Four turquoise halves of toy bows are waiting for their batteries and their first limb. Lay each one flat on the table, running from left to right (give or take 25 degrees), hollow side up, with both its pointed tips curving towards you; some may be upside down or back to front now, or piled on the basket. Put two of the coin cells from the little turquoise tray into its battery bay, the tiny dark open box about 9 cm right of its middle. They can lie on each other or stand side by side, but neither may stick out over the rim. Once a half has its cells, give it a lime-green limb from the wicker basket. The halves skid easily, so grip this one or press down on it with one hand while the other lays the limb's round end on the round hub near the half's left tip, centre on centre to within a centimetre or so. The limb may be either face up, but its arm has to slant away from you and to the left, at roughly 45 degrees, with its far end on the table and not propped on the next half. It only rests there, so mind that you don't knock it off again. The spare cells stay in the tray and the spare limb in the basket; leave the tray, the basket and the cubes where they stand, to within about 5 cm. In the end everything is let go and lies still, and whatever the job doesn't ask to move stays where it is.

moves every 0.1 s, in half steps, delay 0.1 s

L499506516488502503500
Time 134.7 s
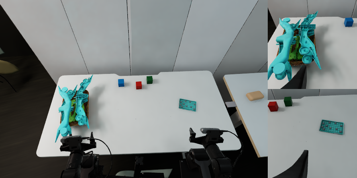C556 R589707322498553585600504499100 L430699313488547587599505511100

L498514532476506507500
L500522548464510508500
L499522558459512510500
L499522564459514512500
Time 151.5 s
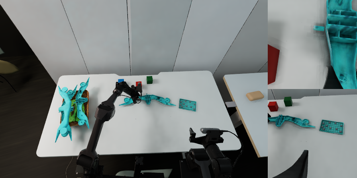C556 R589707322498553585600504499100 L508769410555583505513498401033

L496538496
L496540496
L494544496
L500500500500500500490
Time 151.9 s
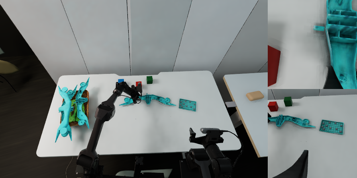C556 R589707322498553585600504499100 L508770410556583506512500401033

hold
L498506498
L498506498
L498506498500500500514
L498506498498500500513
L498506500500500500511
L498506500
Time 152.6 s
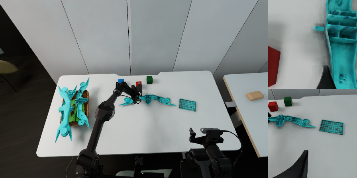C556 R589707322498553585600504499100 L509770410556583506512499401044

L498506500
L498506500
L498506500
L498504500
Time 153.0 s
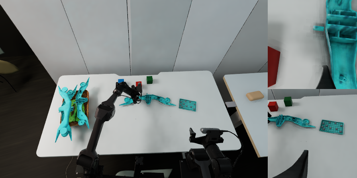C556 R589707322498553585600504499100 L509770410556583506512500401045

hold
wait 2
L498480500
L494460500
L480432499498496502507
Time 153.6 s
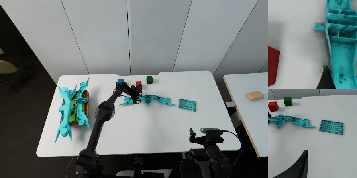C556 R589707322498553585600504499100 L509769410556583507512500401045

L466412500496490504507
L440428499492480506500
L416452502488470509500
L420478504488472509500
